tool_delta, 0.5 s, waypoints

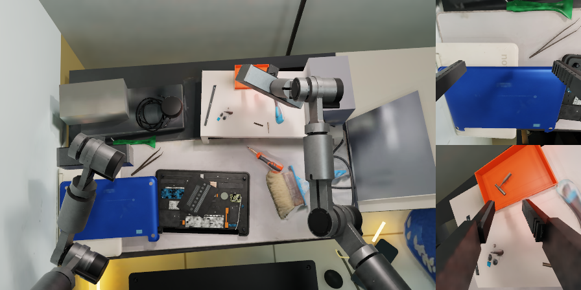R 95 1185 486, -24 89 40, 88 37 -30, 30. L -291 1182 266, -6 99 11, 100 5 7, 92. Camera 1310, 0 97 26, 100 0 0

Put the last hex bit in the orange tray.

R472517497499489441499 L499500502499502500500
